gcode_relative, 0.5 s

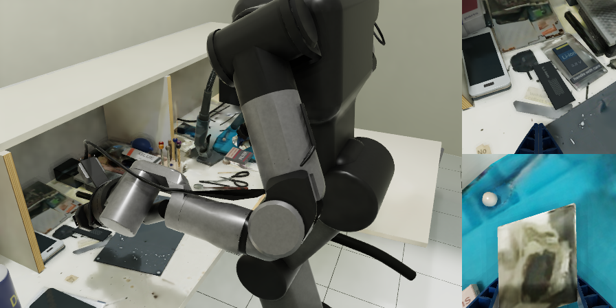R 322 -393 37, 51 -27 -82, -47 -88 0, 56. L 342 304 147, 76 -24 -60, -28 -96 3, 0. Camera -274 761 702, 44 -76 -48, -86 -50 2

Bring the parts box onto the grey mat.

T1 G91 G1 X-5.6 Y3.2 Z23.4 A0.0 B0.0 C0.0 S16.0
